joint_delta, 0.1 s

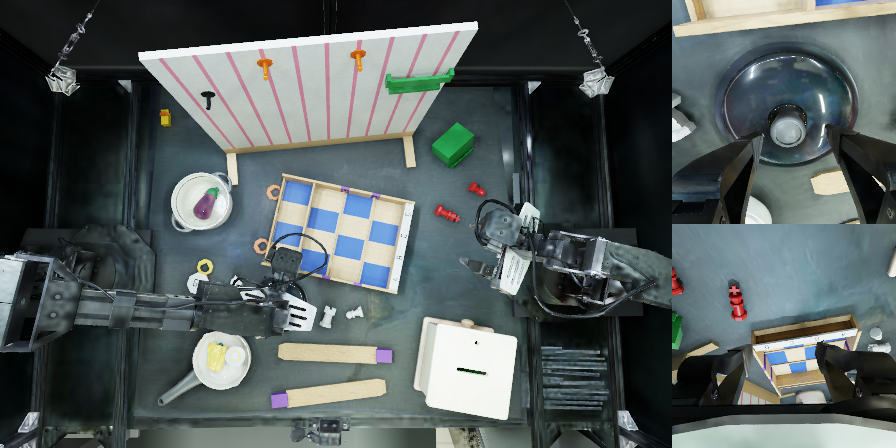R joints -16 -51 65 1 41 7, 55 -265 132, 15 54 -83, -92 37 8, 59. L joints -10 13 21 0 55 -86, -69 103 35, 1 0 -100, -25 -97 0, 45. Camera 15 -2 855, 11 -1 -99, 0 -100 1

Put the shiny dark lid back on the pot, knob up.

L500503504500501500501
